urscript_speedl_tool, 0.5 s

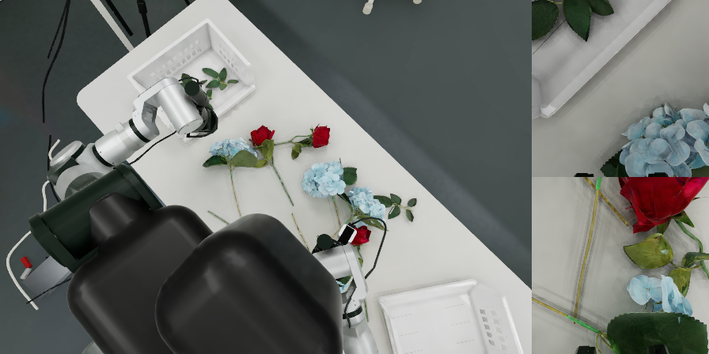R 202 925 -77, 22 98 -1, 83 -19 -53, 27. L -197 872 323, 3 99 16, 100 -3 -4, 27. Camera 1056, 0 98 18, 100 0 0

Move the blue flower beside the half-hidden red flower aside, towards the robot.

speedl(in_tool([0.004, -0.033, 0.020, -0.07, -0.06, 0.14]), a=5) # right
rq_move(177) # right
speedl(in_tool([-0.044, 0.038, -0.010, 0.03, -0.04, -0.14]), a=5) # left
rq_move(179) # left
